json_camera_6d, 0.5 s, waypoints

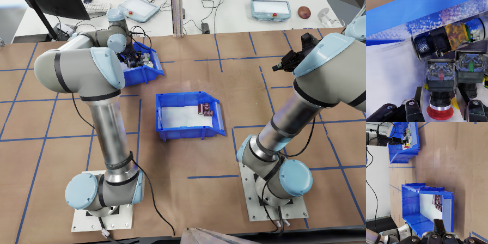R 412 -239 894, -86 28 44, 52 37 77, 0. L -295 -333 1169, 2 46 89, 100 -3 0, 45. Camera 952, -2 -46 -89
{"right": {"position": [0.412, -0.239, 0.894], "rotation": [-0.056, -0.886, 0.461, 0.515, 0.369, 0.773], "gripper": 0.000}, "left": {"position": [-0.295, -0.333, 1.169], "rotation": [-0.022, -0.889, 0.457, 1.000, -0.027, -0.004], "gripper": 0.045}}

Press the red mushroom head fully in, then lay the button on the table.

{"right": {"position": [0.412, -0.238, 0.894], "rotation": [-0.052, -0.886, 0.460, 0.516, 0.370, 0.772], "gripper": 0.000}, "left": {"position": [-0.306, -0.325, 1.182], "rotation": [-0.007, -0.887, 0.462, 1.000, -0.009, -0.003], "gripper": 0.046}}
